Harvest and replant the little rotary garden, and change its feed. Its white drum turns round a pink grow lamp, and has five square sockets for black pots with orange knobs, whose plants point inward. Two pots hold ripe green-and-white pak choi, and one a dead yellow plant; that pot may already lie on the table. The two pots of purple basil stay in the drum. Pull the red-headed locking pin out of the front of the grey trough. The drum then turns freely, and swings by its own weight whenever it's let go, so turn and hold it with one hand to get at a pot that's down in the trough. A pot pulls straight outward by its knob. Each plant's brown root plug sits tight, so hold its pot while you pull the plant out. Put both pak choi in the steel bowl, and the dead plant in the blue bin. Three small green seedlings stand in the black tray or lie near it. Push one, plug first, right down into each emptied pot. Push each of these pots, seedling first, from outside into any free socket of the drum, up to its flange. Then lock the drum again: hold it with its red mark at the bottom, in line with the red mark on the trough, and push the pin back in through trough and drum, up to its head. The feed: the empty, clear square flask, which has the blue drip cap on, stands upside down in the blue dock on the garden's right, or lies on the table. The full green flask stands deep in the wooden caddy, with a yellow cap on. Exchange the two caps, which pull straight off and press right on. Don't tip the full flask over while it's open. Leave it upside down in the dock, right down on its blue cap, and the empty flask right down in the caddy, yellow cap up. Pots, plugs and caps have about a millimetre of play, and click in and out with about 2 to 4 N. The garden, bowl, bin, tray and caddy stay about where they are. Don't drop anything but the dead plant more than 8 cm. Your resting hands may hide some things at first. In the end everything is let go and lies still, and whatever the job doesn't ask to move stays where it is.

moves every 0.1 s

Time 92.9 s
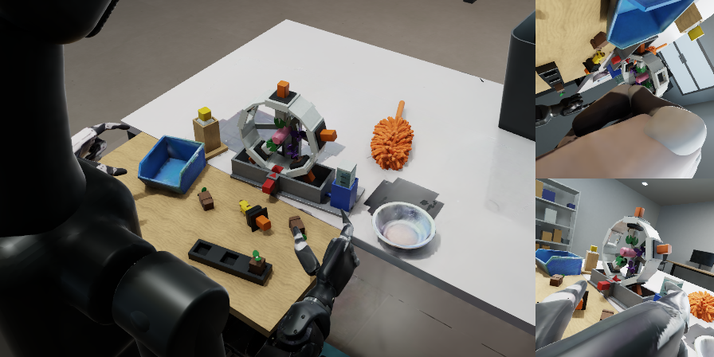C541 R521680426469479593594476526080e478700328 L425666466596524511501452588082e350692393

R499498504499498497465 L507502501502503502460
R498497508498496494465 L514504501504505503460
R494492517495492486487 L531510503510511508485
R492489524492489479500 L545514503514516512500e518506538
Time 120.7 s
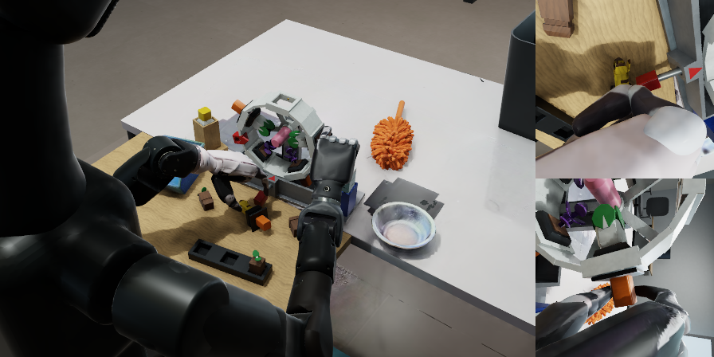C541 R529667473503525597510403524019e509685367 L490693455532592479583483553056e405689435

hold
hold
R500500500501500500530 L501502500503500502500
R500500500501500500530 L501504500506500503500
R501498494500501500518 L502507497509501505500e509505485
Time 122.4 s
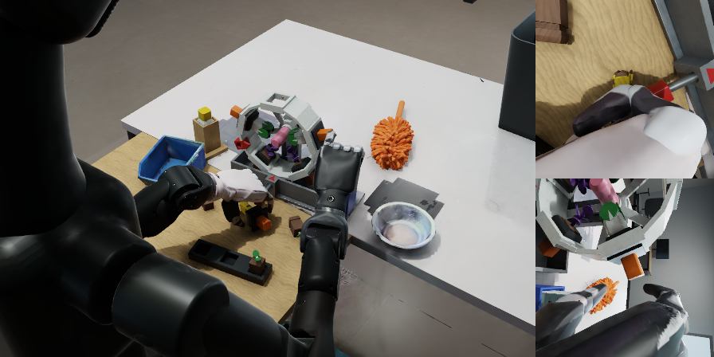C541 R530664463503524597510403523040e510688358 L491705454516598506586483547056e411694419

R505500498
R502500499
hold
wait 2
R499494497502499503500 L500500500500500500460
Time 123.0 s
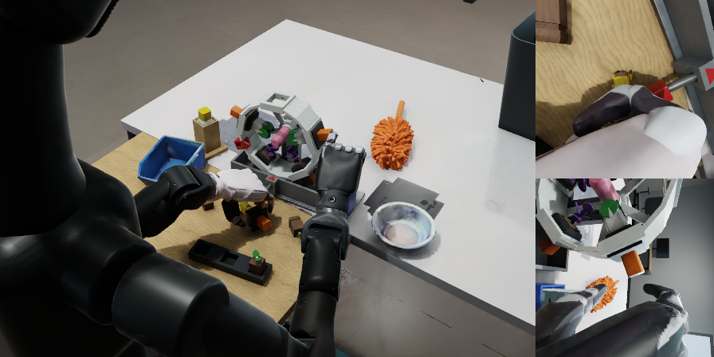C541 R530664463503523597511403523040e510688357 L491705454517598506586483548047e411694419

R497488495504497506500 L500500500500500500460
R486474490508491511500 L500500501500500500465
R476464487511485515500 L500499501500500500469
R462457488510479514500 L500499501500500500469
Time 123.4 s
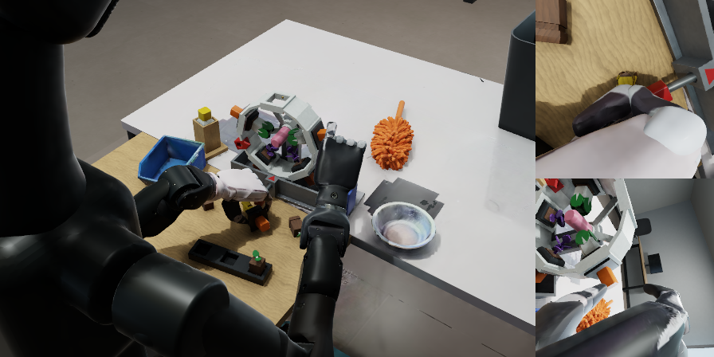C541 R525652459485511598527405515040e510689356 L491705454517598506586482548035e411694419

R453456490507474512500 L501499502500500500469
R448456489506471510500 L500495501e504500497
R450457487505471509500 L499493500e505499497
R458465487503475507500 L500488497
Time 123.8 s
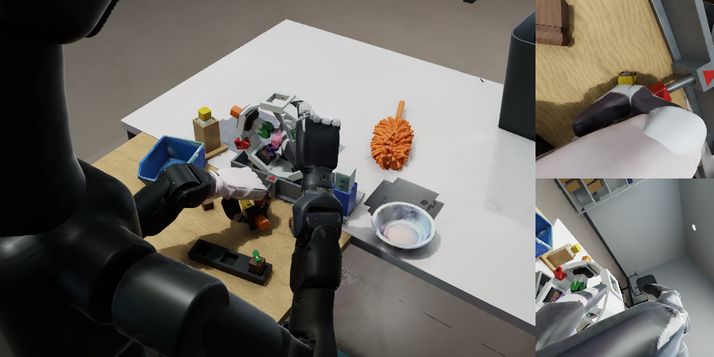C541 R505637454447498585537410522040e511688357 L491704455516599505586483548035e412694418

R465471487501477506500 L500483496
R476482490500484504500 L499471494
R484488493500490501500 L499462493
R491495497500495500500 L503465497504502493490
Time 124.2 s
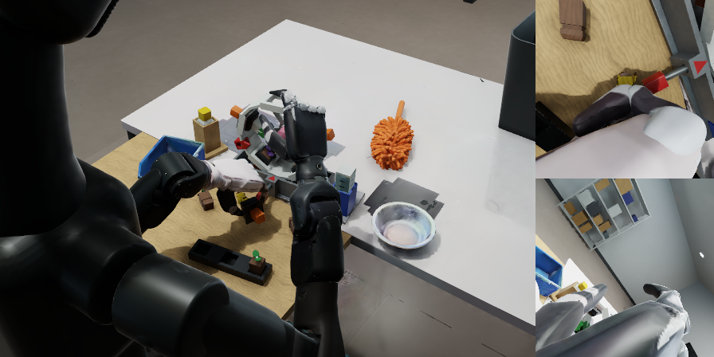C541 R498631450432494573539413529040e514686358 L489696452515599504586485548035e415693419

R495497499 L505472500507503488490
R496499500e508495499 L503467508511502481490
R496499500e509495498 L501459514514501475490
L497449520514498475490
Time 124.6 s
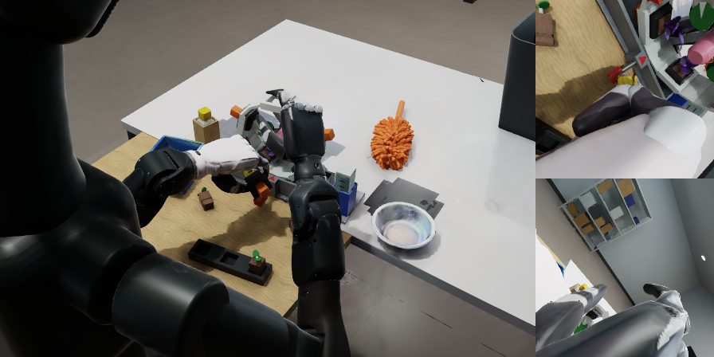C541 R496630450431495572538412529040e516685358 L492678455544587521578451540035e411694419

L494444524513495478490
L493437524513495477490
L493433522514495476490
L490433518515496476490e505498503
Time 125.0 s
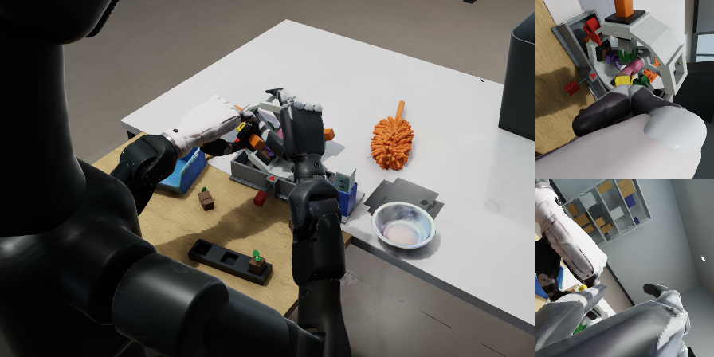C541 R496630450431495572537412529040e516685358 L489654464567563539555422532035e409694421

L488435513516497476490e506498501
L489446505514499480490
Re506497498 L493456497512501484490
Re507496498 L496470495508502489490
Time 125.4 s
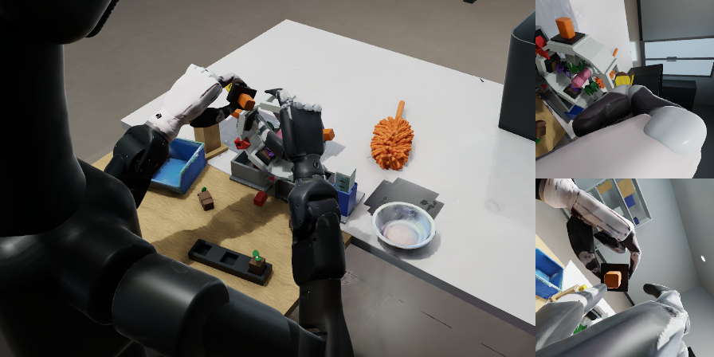C541 R496630450431495572537412529040e517684358 L486635466579536549532407516035e410693422

L498480495505502493490
L499489497502501496490e505499498
L499494498e504500497
L500496499
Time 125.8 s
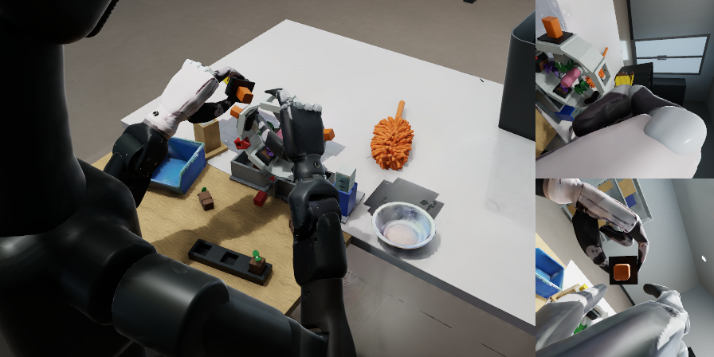C541 R496630450431495572537412529040e517684358 L485631465581531550528405513035e411693422

L500497499
L500497499
L500498499
L500498499
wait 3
R496501504502500500500
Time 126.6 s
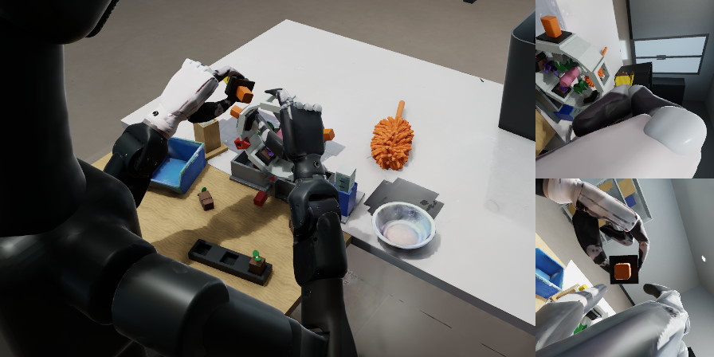C541 R496630450431494572537412529040e517684358 L485631465581531550528405513035e411693422

R491501509504501500500
R484502514506501500500
R479501516508500500500
R481500515505499500500
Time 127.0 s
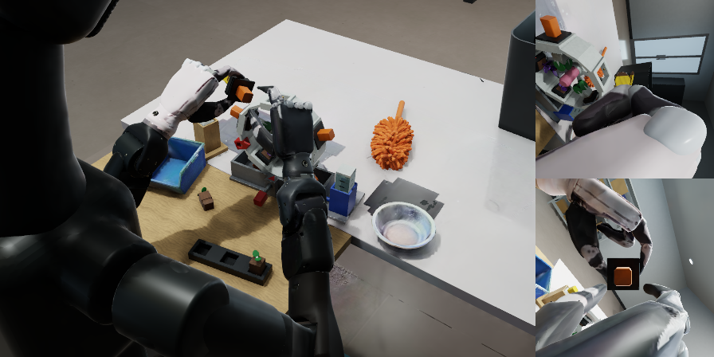C541 R492631455433489573538410521040e513685362 L485631465581530550528405513035e411693422

R484499513
R488497510e500495510
R491498508e503495508
R495500505
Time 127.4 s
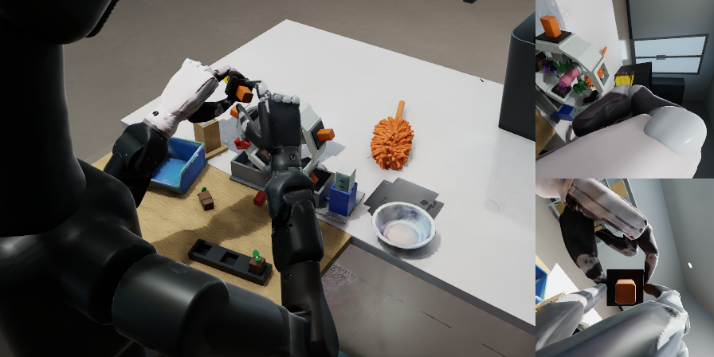C541 R487630458431488572537409520040e511684366 L485631465581530550528405513035e411693422

R499500503
R500500501
hold
hold
hold
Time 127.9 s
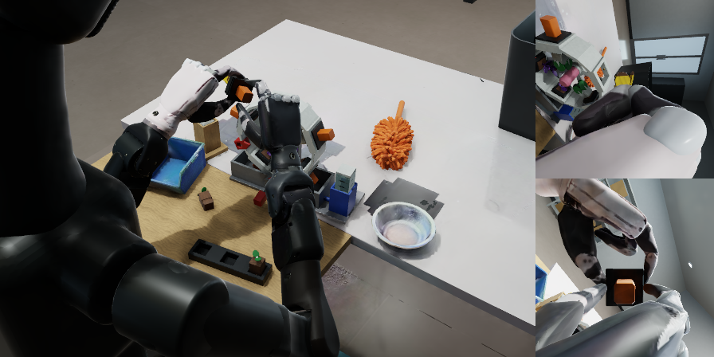C541 R487630459432488572537409520040e512684367 L485631465581530550528405513035e411693422

R498501500499500500460
R497501500499500500460
R498500500500500500486
R498500500500500500486
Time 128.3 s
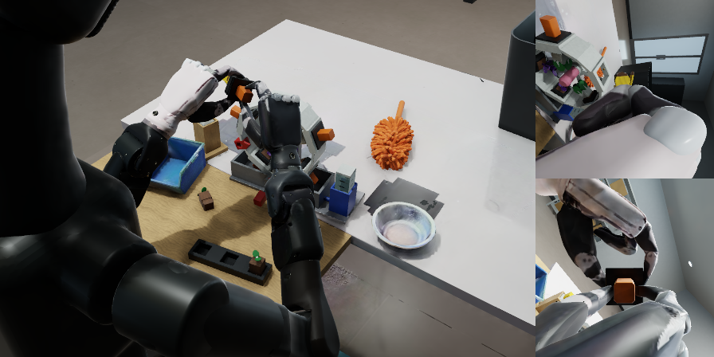C541 R487630459432488573538410520019e512684367 L485631465581530550528405513035e411693422

R498500500500500500486
hold
R498500500
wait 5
L500500500500500500521
L500500500500500500521
L500500500500500500513
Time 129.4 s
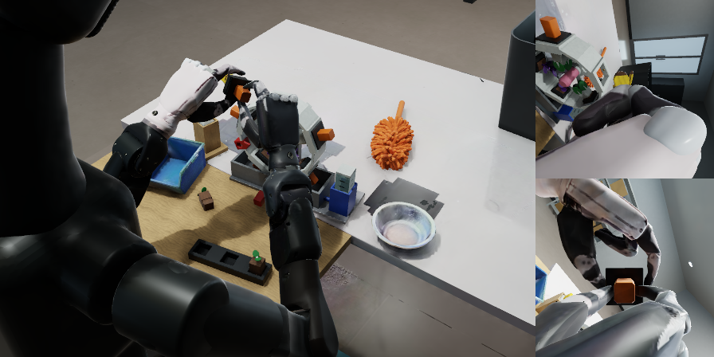C541 R486630459432488572537410520019e511684367 L485631465581530550527405513045e411693422

hold
R502500500
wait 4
L498500505499500502500
L496501509498499504500
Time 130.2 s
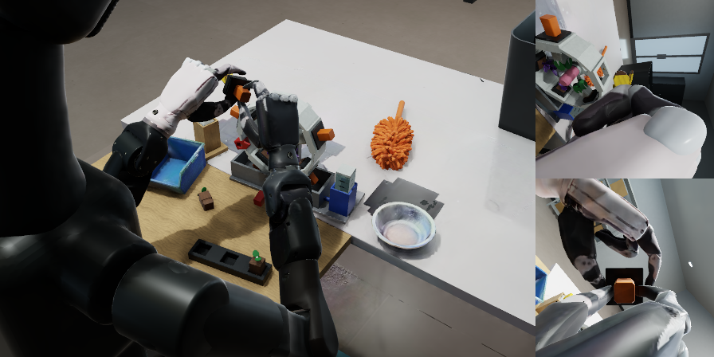C541 R486630459432488572537410520019e511684367 L485631466581532549529405514046e411693423

L494500514497499505500
L493500516496500505500
L493499516497499505500
L494498513498499504500
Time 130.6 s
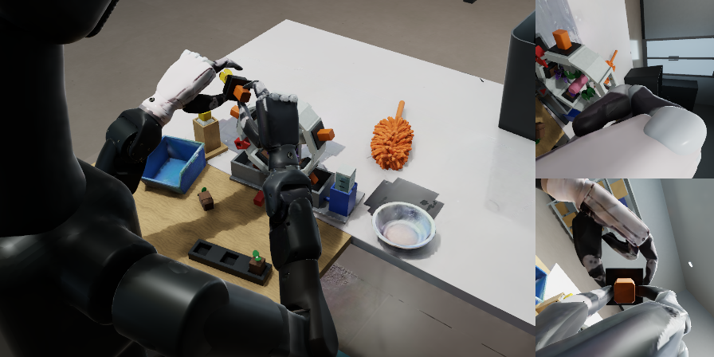C541 R486630459432488572537410520019e511684367 L483631471579540547535408520046e411691428

L497498507
L498499503
hold
hold
hold
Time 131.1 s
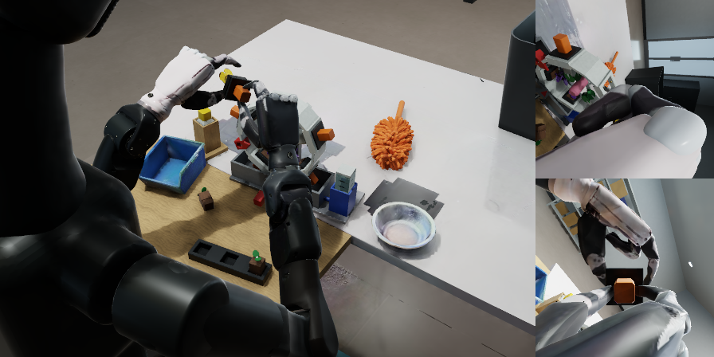C541 R486630459432488572537410520019e511684367 L482631472578540547535409520046e411690430

L500501501500500501460
L500501501500500501460
L500500500500500500477
L500500500500500500487
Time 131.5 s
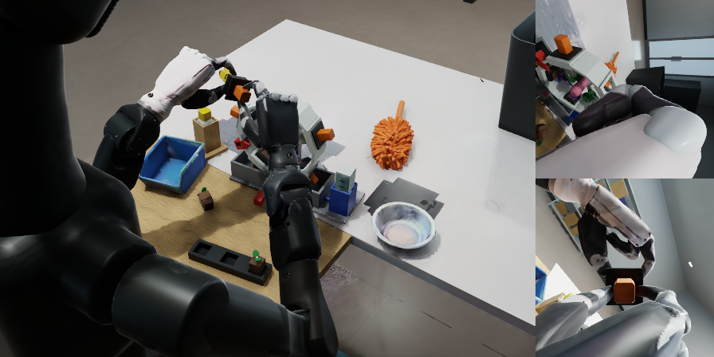C541 R486630459432488572537410520019e511684367 L482631473578541547536409520017e410690430

L500500500500500500487
L500500500500500500487
L499500500
L498499500
L497500501
L497500502
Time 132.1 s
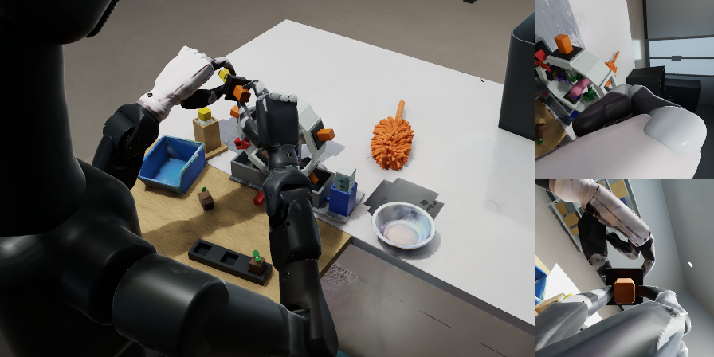C541 R486630459432488572537410520019e511684367 L482631472578541547536409520017e410690431

L495500506
L494500510
L490501519
L487500525
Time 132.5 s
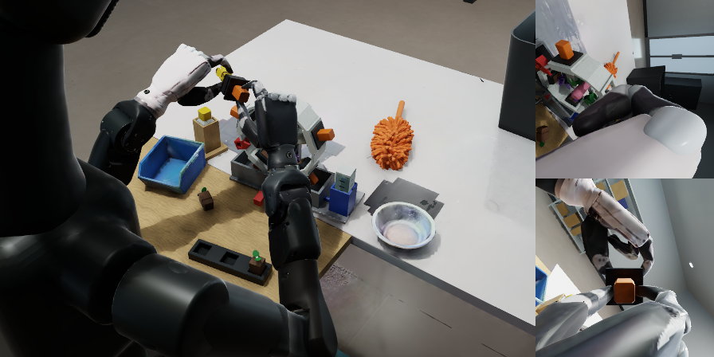C541 R486630459432488572537410521019e511684367 L480631476579541546536409520017e407689433

L485503527499500501490e484496514
L486505525499503502490
L481520527494506507490
L476535527489509513490
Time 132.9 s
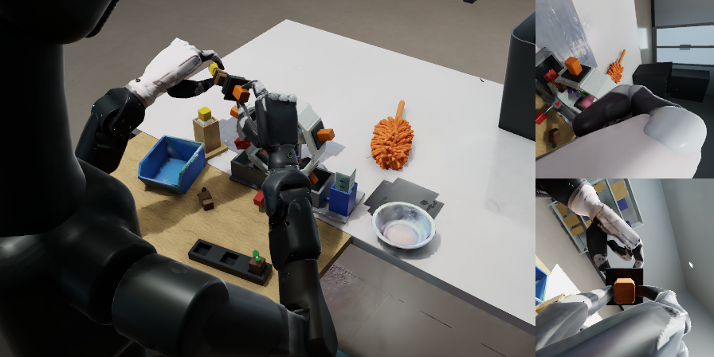C541 R486630459432488572537410521019e511684367 L475636484581548535543412522017e397687440

L466548528485508520490
L460557528481506524490
L455557524477504525490
L453555519474503524490
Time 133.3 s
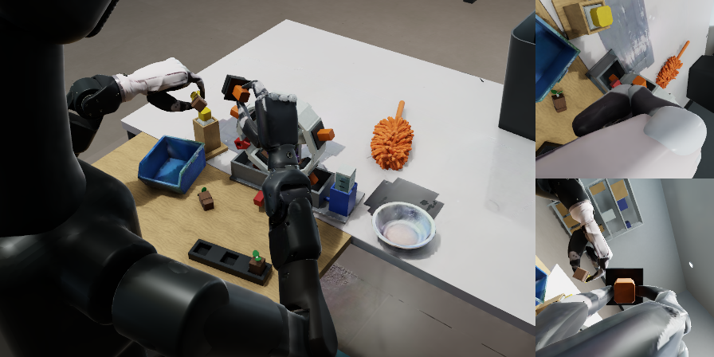C541 R486630459432488572537410521019e511684367 L461657491563577505570440538017e380680449

L452550515471500522490
L453547511468497522490
L463537507470495519490e470473517
L473528505474495515490e475472518
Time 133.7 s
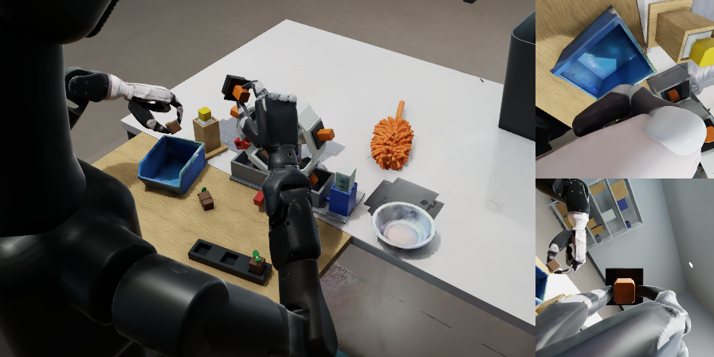C541 R486630459432488572537410521019e511684367 L445675494541586469580482557017e369673454

L483524504485497511490
L491523503492497507490
L497527499495499503490e491498498
L499532499e490501495
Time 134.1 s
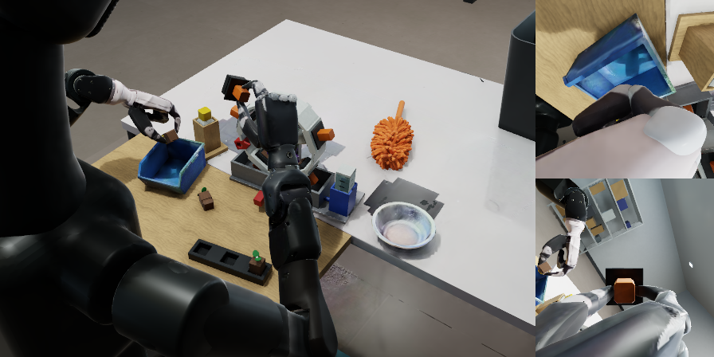C541 R486630459432488572537410521019e511684367 L443683494536584460580493559017e365669456

L496530500
L497523499
L499513499
L499507499
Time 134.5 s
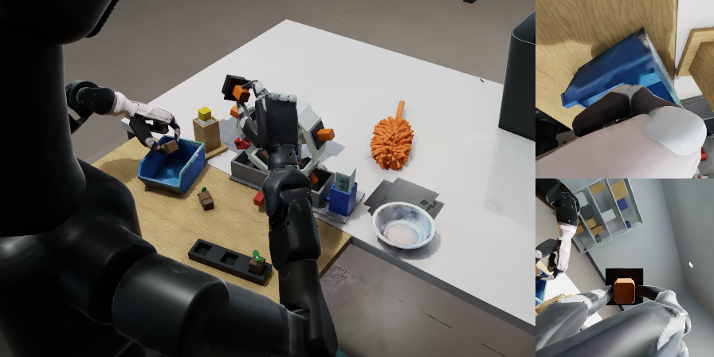C541 R486630459432488572537410521019e511684367 L442689495535584460580495560017e364670455

L499503499
L499502500
L500502500
L500502500
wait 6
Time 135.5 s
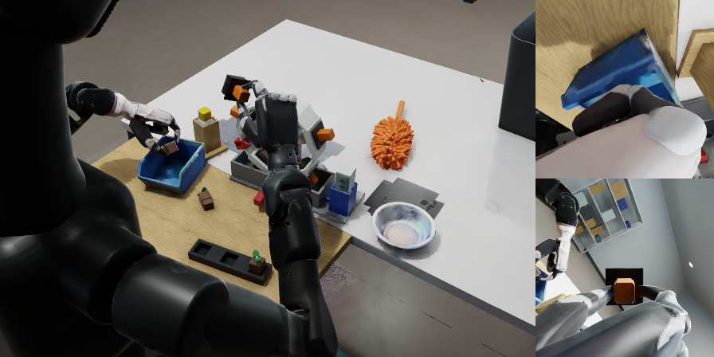C541 R486630459432488572537410521019e511684367 L442690495535585460580495560017e364670455

R501499499499497503490 L500500500500500500528
R502498498497494505490 L500500500500500500528
R504494496494487510490 L499493501500500500517
R506491495491482515490 L498486502500500500505
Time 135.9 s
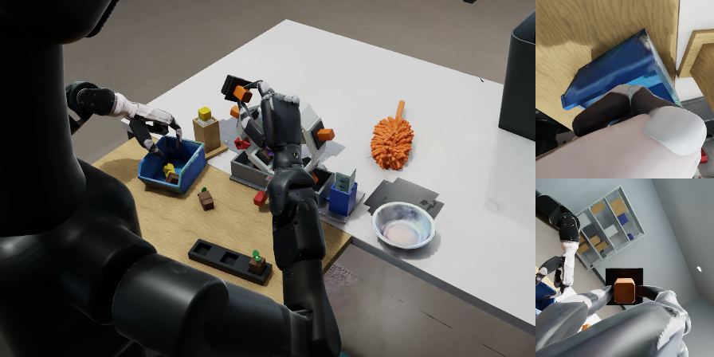C541 R487629458424483563546417533019e513683367 L441690495535584459580496560036e363669455

R508487493490477519490 L496473505e492480512
R508485490489473521490 L495460507e490472517
R510485489489472521490 L494457509
R511485487490472520490 L496459507
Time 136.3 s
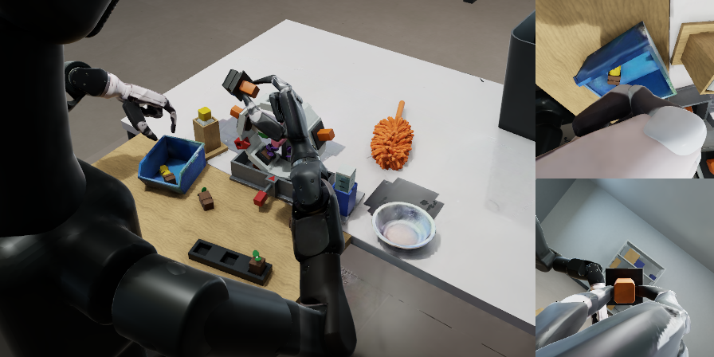C541 R490624454414467538550439562019e518680367 L440679496535584459580497560036e361663459

R511485486491471521490 L503478498504503500500
R511485485492471521490 L509495490507506500500e495492503
R511485485494471521490 L520510472505511498500e499503497
R512486484495471522490e496499507 L527518457504514498500
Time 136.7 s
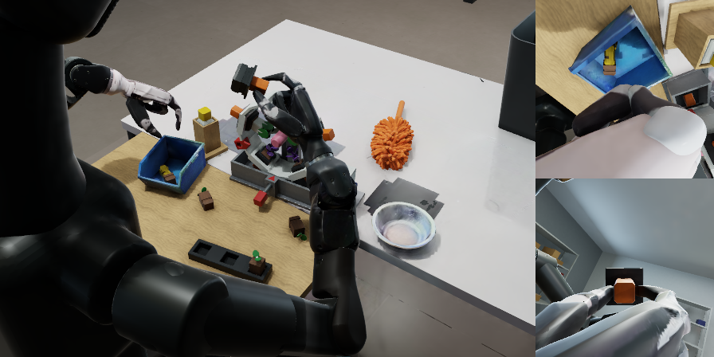C541 R495618446422438501530465589019e521677368 L445676490533587462585491552036e361661461

R512486484496470523490e492501509 L535522448505515497500
R512485482498470525490 L541524443507515497500
R511485483501470524490 L541529451514513502500
R511486483503471523490 L540533461521510507500
